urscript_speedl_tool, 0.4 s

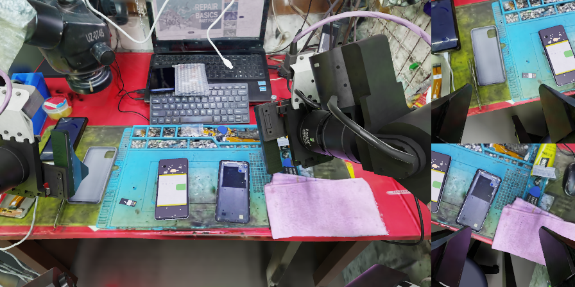R 124 363 316, -24 64 73, 95 -2 32, 86. L -268 384 292, 17 51 84, 98 0 -20, 86. Camera 558, 0 75 67, 100 0 0

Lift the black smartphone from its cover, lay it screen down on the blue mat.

speedl(in_tool([0.001, 0.000, 0.000, 0.01, 0.00, 0.01]), a=5) # right
rq_move(0) # right
speedl(in_tool([0.000, 0.000, 0.000, 0.00, 0.00, 0.00]), a=5) # left
rq_move(0) # left
